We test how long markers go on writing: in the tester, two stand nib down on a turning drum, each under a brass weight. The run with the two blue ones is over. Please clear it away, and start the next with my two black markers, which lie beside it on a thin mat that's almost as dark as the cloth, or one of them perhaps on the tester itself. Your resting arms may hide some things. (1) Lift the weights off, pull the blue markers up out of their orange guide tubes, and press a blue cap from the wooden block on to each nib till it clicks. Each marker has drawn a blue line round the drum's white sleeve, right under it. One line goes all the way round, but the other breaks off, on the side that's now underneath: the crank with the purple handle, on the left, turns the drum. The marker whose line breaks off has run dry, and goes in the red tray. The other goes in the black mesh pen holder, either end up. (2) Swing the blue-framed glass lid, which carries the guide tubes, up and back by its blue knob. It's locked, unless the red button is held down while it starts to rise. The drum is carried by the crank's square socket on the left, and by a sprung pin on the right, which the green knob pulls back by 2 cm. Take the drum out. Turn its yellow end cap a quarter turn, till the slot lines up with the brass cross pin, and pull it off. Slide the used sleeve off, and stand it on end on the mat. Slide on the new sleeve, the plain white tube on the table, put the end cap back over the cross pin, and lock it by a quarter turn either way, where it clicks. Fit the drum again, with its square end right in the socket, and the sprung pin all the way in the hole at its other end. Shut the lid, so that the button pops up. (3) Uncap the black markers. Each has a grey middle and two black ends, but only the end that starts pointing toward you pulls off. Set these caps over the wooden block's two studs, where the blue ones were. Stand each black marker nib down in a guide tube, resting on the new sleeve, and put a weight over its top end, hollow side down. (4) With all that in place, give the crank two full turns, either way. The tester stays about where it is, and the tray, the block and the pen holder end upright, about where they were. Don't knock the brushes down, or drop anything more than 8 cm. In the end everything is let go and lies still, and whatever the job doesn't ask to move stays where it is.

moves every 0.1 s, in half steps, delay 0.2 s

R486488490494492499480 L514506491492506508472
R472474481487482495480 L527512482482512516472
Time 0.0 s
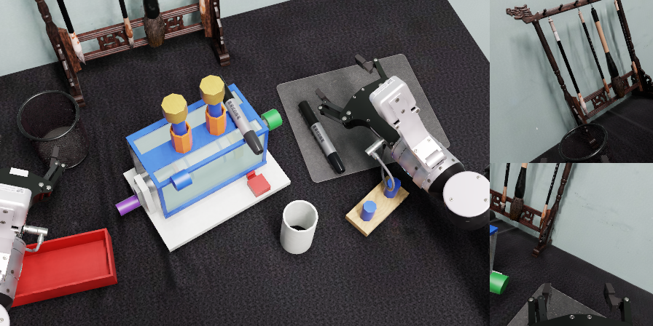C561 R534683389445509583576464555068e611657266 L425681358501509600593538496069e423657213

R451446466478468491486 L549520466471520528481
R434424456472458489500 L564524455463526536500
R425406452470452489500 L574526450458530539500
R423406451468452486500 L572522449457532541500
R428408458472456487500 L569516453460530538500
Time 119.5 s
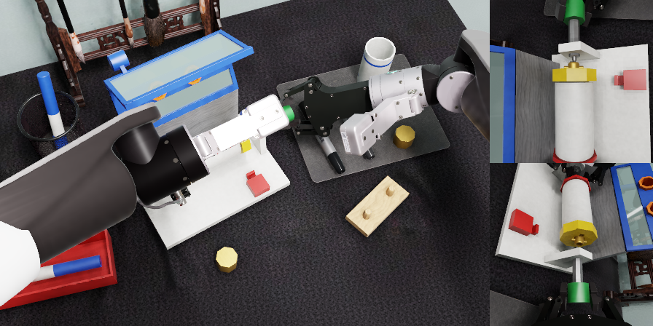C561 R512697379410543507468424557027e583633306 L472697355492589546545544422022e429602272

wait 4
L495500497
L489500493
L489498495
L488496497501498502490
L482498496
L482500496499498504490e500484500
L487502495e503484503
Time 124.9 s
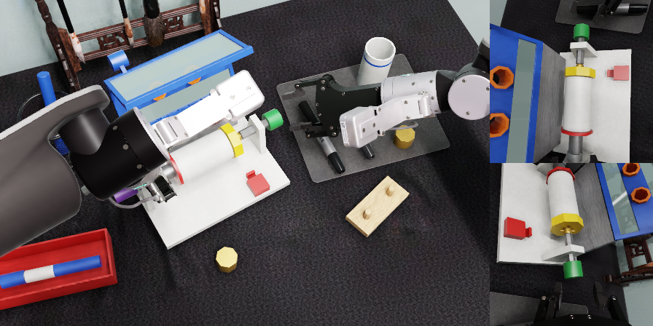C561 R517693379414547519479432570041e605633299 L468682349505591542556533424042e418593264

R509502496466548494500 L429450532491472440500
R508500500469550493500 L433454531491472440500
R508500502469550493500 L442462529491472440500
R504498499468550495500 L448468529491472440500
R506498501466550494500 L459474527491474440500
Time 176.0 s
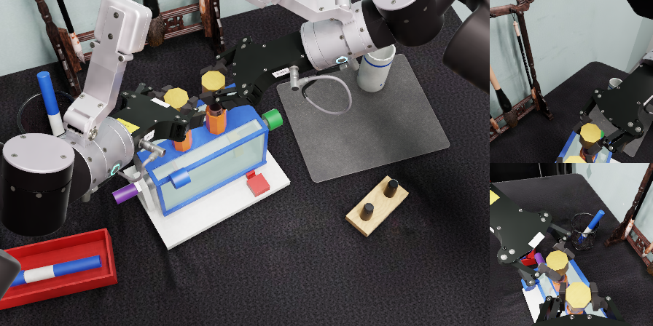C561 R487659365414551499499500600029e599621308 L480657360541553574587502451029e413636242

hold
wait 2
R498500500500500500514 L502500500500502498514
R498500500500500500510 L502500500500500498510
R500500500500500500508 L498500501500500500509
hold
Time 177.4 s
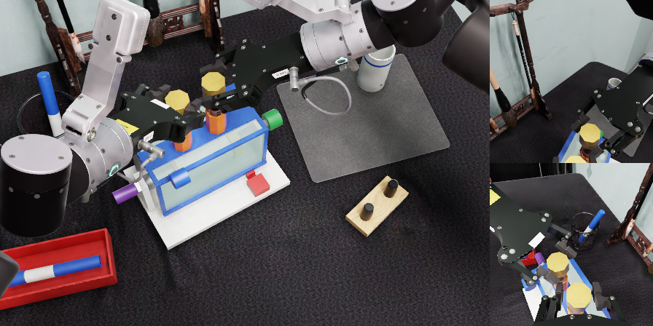C561 R487659365414551499499500600038e601621307 L479657360541553574587501451038e412636241

R582450482 L466498453500506516500
R577454477 L462530454500516533500
R562466472 L457558455502522546500
R543478475 L453574456500524551500
R530486485 L453578456501526556500
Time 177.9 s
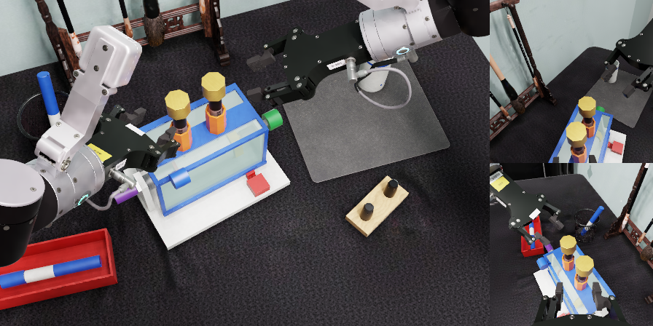C561 R503650361414551499499500600038e613617302 L471660350537560571581516444038e406630234

R514492491 L456576459500526553500
R505496495 L460572460499524549500
L470562472501520539500
L480558481501516531500
L495552505500510516500
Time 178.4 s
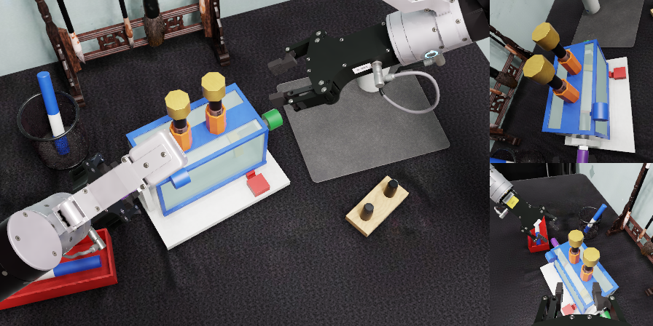C561 R508648358414551499499500600038e619615299 L459678340520573566552549430038e401622231

L505548524499504506500
L510534527
L510526519
L508512510
L506506501
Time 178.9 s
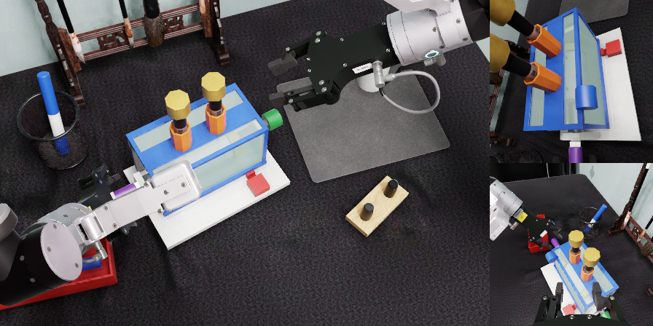C561 R508647358414551499499500600038e619615299 L457689343515575565542555427038e403623234

L504500501
hold
hold
L504500501
hold
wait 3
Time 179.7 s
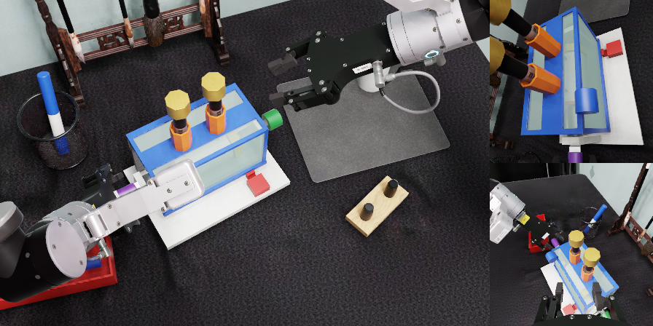C561 R508647358414551499499500600038e619615299 L458691343516575565542554427038e404624235

L500500498500500500462
L500500498500500500462
L500500498500500500475
L500500498500500500484
L500500498500500500484
L500500498500500500484
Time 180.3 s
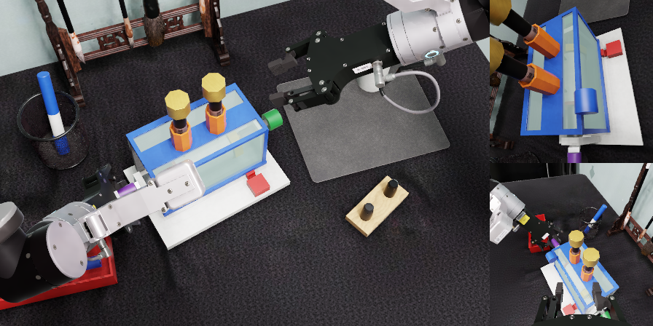C561 R508647358414551499499500600038e619615299 L458691343516574565542555427017e404624235

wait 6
L497498505
L495496511
L489496520
L483496529
L481508530
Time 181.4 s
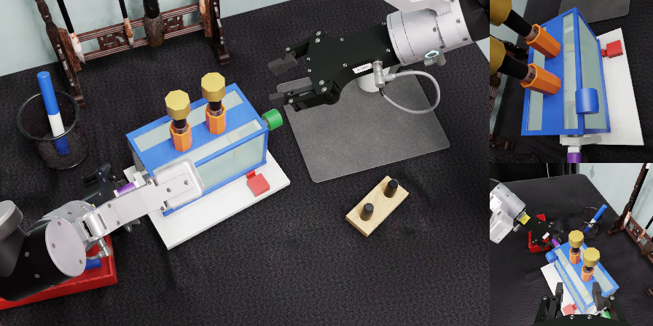C561 R508647358414551499499500600038e619615299 L458690344516575565542554427017e404624236

L480516532
L484528525
L487536520
L494540509
L500542500
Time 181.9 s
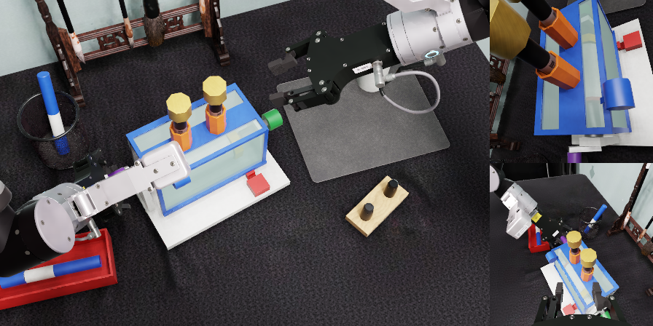C561 R508647358414551499499500600038e619615299 L454693351516574565542555427017e406625239

L507540487
L513538478
L518528469
L523522462
L525504463
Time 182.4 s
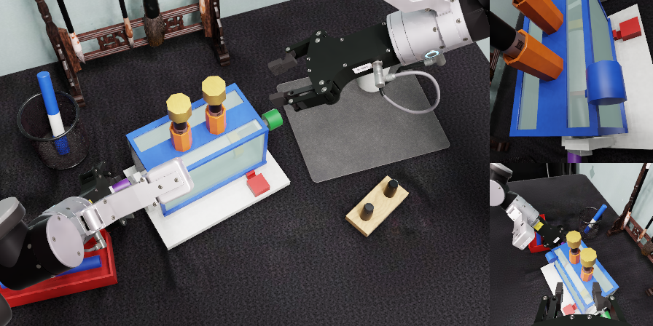C561 R508647358414551499499500600038e619615299 L454702350515574566542555428017e407628239

L525492465
L519478472
L515470479
L509462490
L505458497
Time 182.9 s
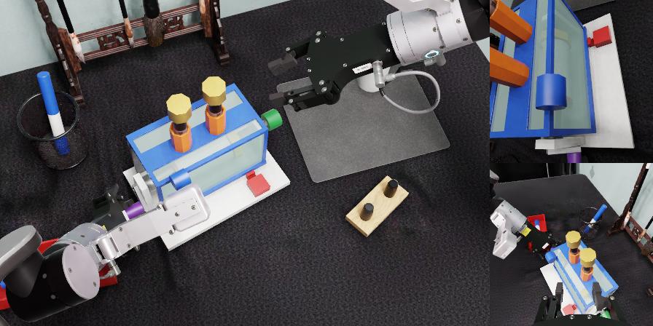C561 R508647358414551499499500600038e619615299 L459701341515575565542554427017e405628235

L496458509
L491458520
L484466531
L479472538
L476486542
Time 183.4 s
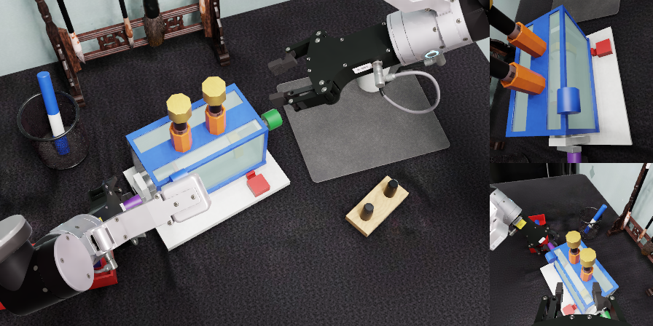C561 R508647358414551499499500600038e619615299 L460693341516575564542553426017e404625235

L476500542
L480516534
L483526529
L488534518
L493540511
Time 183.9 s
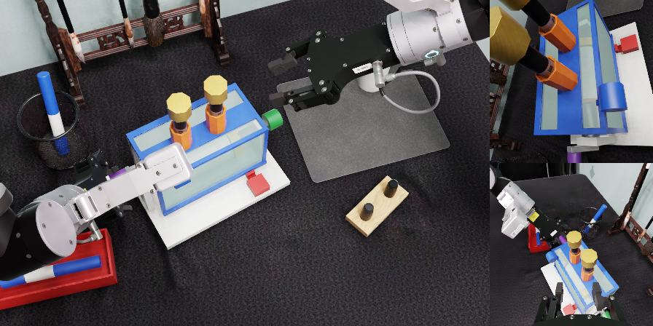C561 R508647358414551499499500600038e619615299 L454692350516574565542555428017e405625238

L500542500e511526498
L505544489
L513538478
L518534469
L523520462
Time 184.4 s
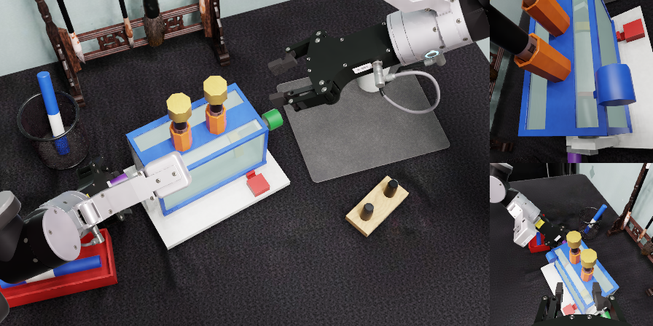C561 R508647358414551499499500600038e619615299 L454700351515574566542556428017e407629239

L526510461
L522492466
L519482470
L515470479
L511464486
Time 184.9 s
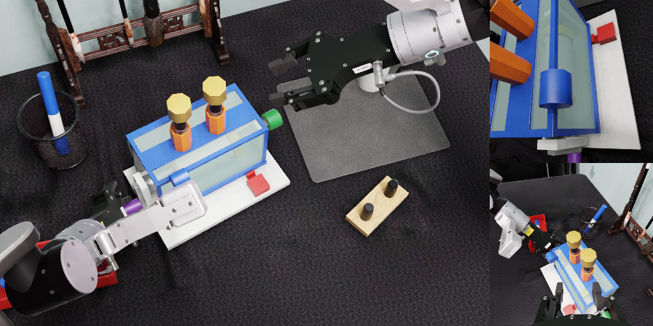C561 R508647358414551499499500600038e619615299 L458702343515575565542555427017e406630235

L505460497
L499458504
L492460517
L486464525
L482476531
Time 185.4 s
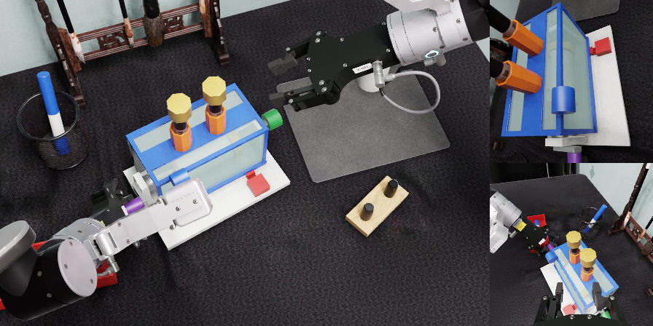C561 R508647358414551499499500600038e619615299 L460694340516575564542554427017e404627234

L480484534
L486494525
L490500516
L495502511
L497502505
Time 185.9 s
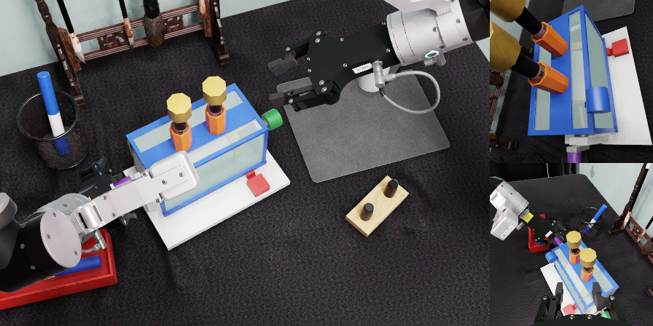C561 R508647358414551499499500600038e619615299 L457690346516575565542554427017e404625236

hold
hold
hold
L500500502500500500526
L500500502500500500526
L500500500500500500522
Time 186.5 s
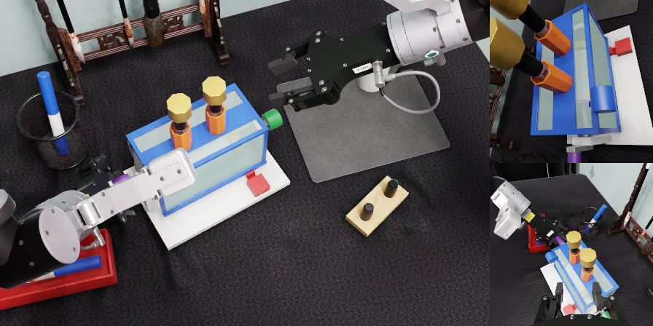C561 R508647358414551499499500600038e619615299 L456690347516574565542555427019e405625236

L502500500500500500506
hold
hold
hold
hold
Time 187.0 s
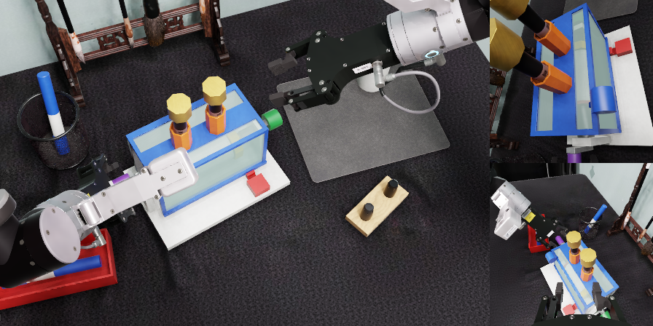C561 R508647358414551499499500600038e619615299 L456690347516574565542555427042e404625236

hold
L495482485
L492466471
L486436456
L484416447
L485416458
L489426469
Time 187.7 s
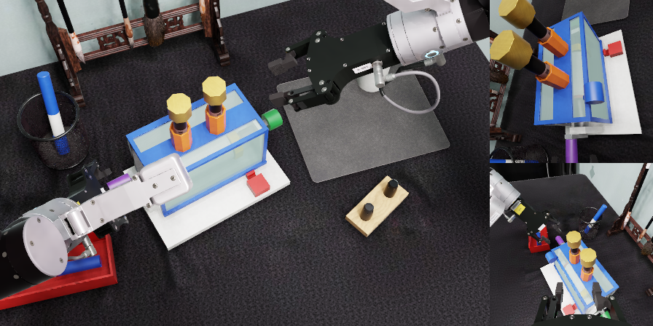C561 R508647358414551499499500600038e619615299 L455682340516575564542554427042e401621231

L493448478
L493462486
L497482493
L499492498
hold
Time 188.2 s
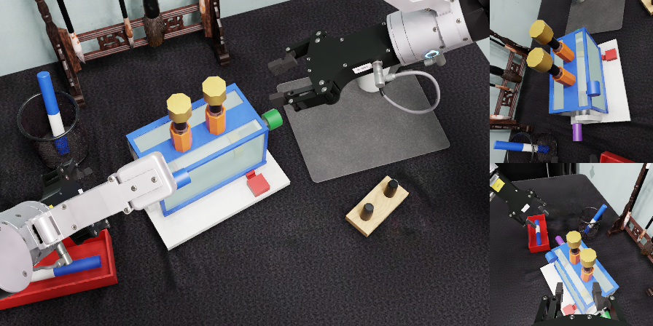C561 R508647358414551499499500600038e619615299 L453669334516575565542554427042e398615224

hold
hold
hold
hold
hold
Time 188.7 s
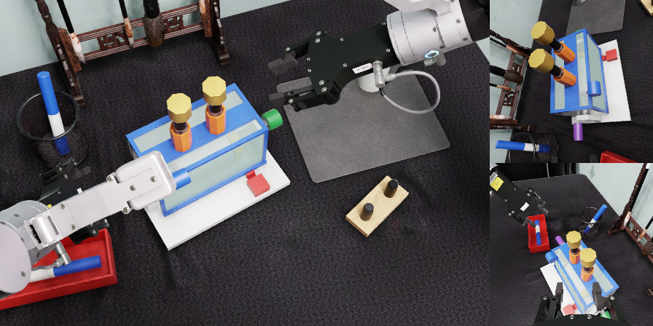C561 R508647358414551499499500600038e619615299 L453668333516574565542555427042e398614224

hold
hold
hold
hold
hold
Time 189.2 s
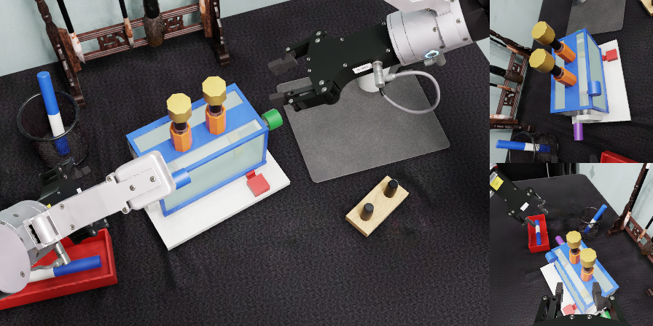C561 R508647358414551499499500600038e619615299 L453668333516574565542555427042e398614224

hold
hold
hold
hold
hold
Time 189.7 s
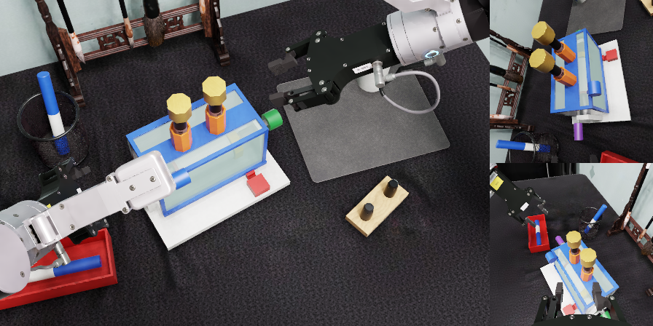C561 R508647358414551499499500600038e619615299 L453668333516574565542555427042e398614224

done
